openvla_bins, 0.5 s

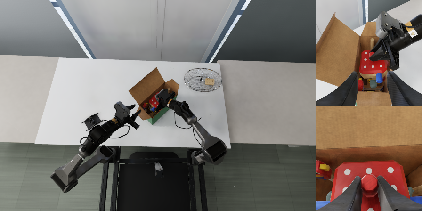R 5 -44 944, -53 -25 81, 71 -66 25, 20. L -115 20 760, 59 -46 66, 73 66 -19, 38. Camera 1108, 3 -32 -95

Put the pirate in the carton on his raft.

126 125 137 130 129 130 0 128 128 128 128 128 128 98
